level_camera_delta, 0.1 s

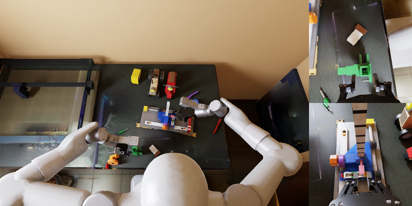R 131 1105 434, -74 66 12, 17 1 99, 18. L -132 1085 238, 50 87 -3, -7 1 -100, 36. Camera 1191, 0 91 42, 100 0 0

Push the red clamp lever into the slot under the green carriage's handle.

R500500500500500500499 L505509497499500500501
